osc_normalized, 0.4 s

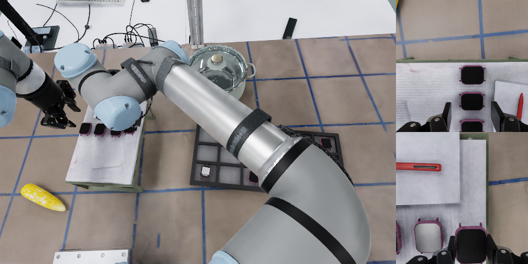R 492 227 181, 0 0 -100, -9 -100 0, 38. L 496 372 254, 0 0 -100, 100 -9 0, 50. Camera 178 -25 813, 41 4 -91, -2 -100 -5

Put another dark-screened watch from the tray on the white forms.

[-0.001, -0.002, -0.078, 0.000, 0.000, 0.000, 0.56, 0.000, 0.000, 0.000, 0.000, 0.000, 0.000, -0.13]
